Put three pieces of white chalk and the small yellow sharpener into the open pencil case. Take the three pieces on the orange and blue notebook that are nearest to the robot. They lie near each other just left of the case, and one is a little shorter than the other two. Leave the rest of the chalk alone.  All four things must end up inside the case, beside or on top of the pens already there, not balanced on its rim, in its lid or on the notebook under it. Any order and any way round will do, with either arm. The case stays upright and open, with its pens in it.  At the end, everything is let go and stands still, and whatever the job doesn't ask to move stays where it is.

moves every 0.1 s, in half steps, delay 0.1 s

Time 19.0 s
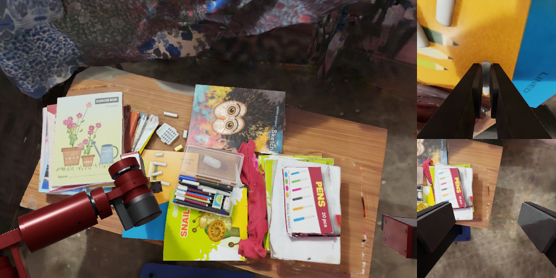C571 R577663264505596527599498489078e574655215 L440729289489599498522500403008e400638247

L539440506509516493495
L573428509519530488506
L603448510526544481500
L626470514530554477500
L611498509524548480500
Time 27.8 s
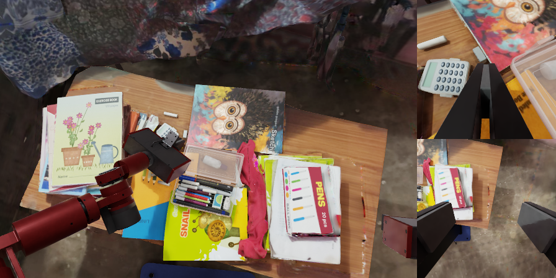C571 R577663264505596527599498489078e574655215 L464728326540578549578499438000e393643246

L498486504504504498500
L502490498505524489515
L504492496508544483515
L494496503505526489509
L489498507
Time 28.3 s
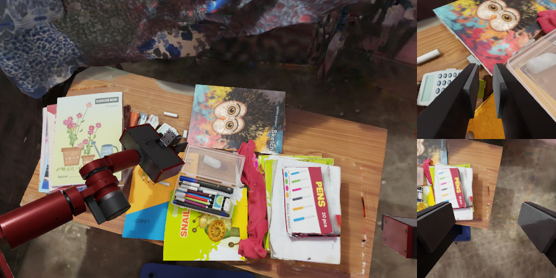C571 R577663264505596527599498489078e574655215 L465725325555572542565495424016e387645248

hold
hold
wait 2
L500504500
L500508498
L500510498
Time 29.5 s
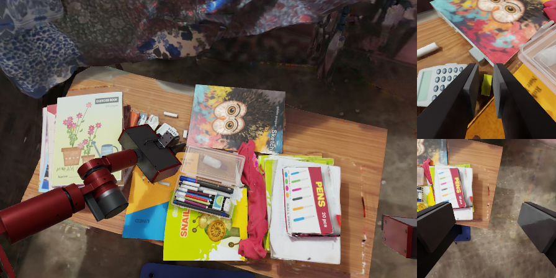C571 R577663264505596527599498489078e574655215 L464728326555572542564497423013e388643250

hold
hold
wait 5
L496488496500500498495
L493474495500500498495
L488452483500502500495
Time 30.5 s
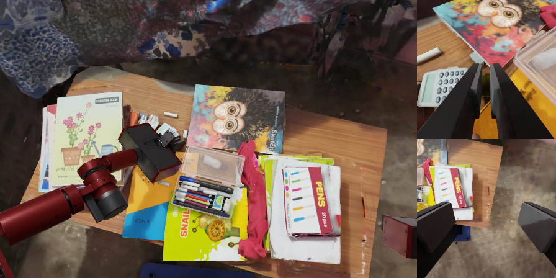C571 R577663264505596527599498489078e574655215 L464725325555571543564497423008e384646248

L490430475500502500506
L517430442500510500500
L546434413500518500500
L569460399500522498500
L580484396500524498500e542520452
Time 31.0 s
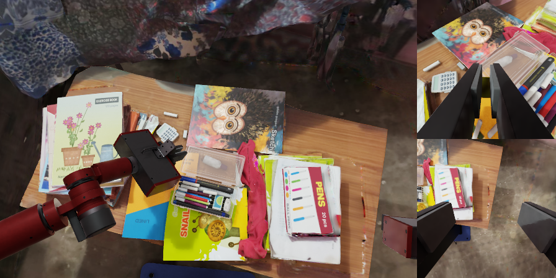C571 R577663264505596527599498489078e574655215 L472709308560572536554497416008e377653241

L588500395498524500500e559518446
L594508394498522498500
L574530414500520500500
L556550432498516500500
L529542465498508500500e537500468
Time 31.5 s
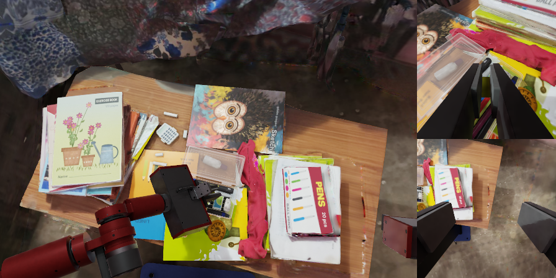C571 R577663264505596527599498489078e574655215 L490714286565572524538497408008e387656232

L509526491e527502469
L504512496498498498514
L500504498500500500510
hold
hold
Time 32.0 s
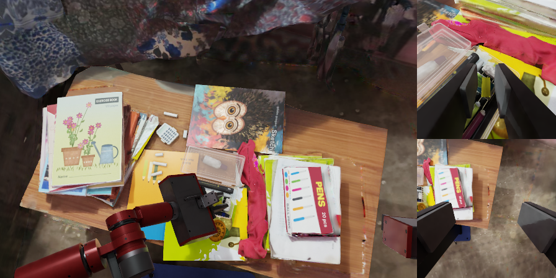C571 R577663264505596527599498489078e574655215 L493718283566572522536496407019e392656228

hold
hold
L500482500
L498464500
L467440493499500508540
L436424486496500518540
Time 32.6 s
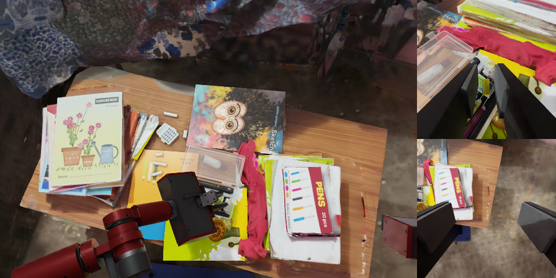C571 R577663264505596527599498489078e574655215 L491713283564573522536497407026e391656228

L418430484494500523540e488512481
L410440483495500527524e500508480
L436458484494498519508
L461474492497500510500
L480488496
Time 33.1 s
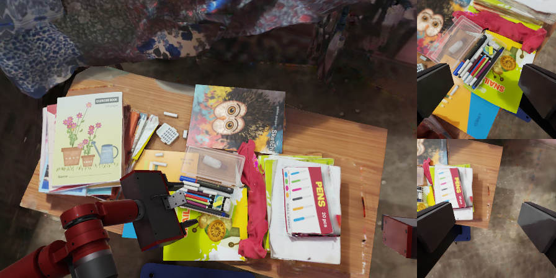C571 R577663264505596527599498489078e574655215 L471698279547586518536500407078e388658226

L496496500e507502489
Le509500489
hold
hold
hold
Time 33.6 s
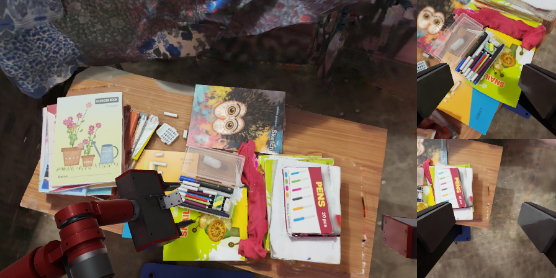C571 R577663264505596527599498489078e574655215 L470697279547587518536500407078e388658225

hold
hold
hold
hold
hold
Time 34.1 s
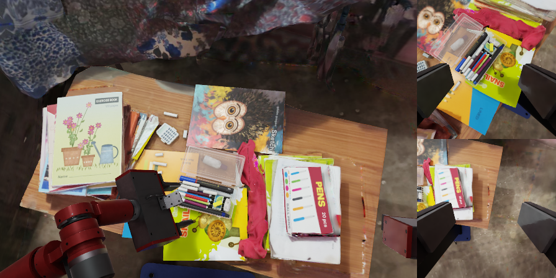C571 R577663264505596527599498489078e574655215 L470697279547587518536500407078e388658225

hold
hold
hold
hold
hold
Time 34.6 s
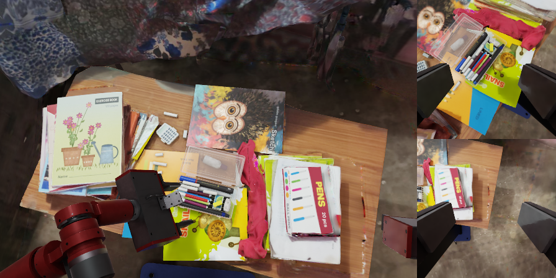C571 R577663264505596527599498489078e574655215 L470697279547587518536500407078e388658225

done
